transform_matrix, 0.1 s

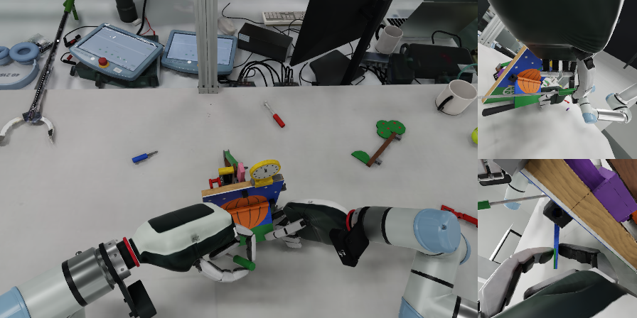R 422 -117 72, -38 91 -17, 65 13 -75, 4, tips 22 116 198, 29 134 200, 11 102 144, -14 105 142, -31 108 141. L 319 -66 213, -38 -75 -54, 85 -52 12, 14, tips -28 104 208, -30 133 209, -15 98 148, 10 103 143, 26 109 141. Camera 189 -13 804, 52 -6 -85, -5 -100 4
right matrix: 0.654 0.652 -0.384 0.422 0.399 0.135 0.907 -0.117 0.643 -0.746 -0.172 0.072; gripper: 0.004; thumb: 0.022 0.116 0.198; index: 0.029 0.134 0.200; middle: 0.011 0.102 0.144; ring: -0.014 0.105 0.142; little: -0.031 0.108 0.141
left matrix: 0.372 0.846 -0.383 0.319 0.415 -0.520 -0.746 -0.066 -0.830 0.119 -0.545 0.213; gripper: 0.014; thumb: -0.028 0.104 0.208; index: -0.030 0.133 0.209; middle: -0.015 0.098 0.148; ring: 0.010 0.103 0.143; little: 0.026 0.109 0.141

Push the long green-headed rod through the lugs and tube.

right matrix: 0.653 0.653 -0.385 0.422 0.399 0.135 0.907 -0.117 0.644 -0.745 -0.172 0.072; gripper: 0.000; thumb: 0.022 0.115 0.199
left matrix: 0.365 0.857 -0.363 0.322 0.406 -0.498 -0.766 -0.051 -0.838 0.132 -0.530 0.225; gripper: 0.000; thumb: -0.028 0.103 0.208; little: 0.026 0.109 0.140
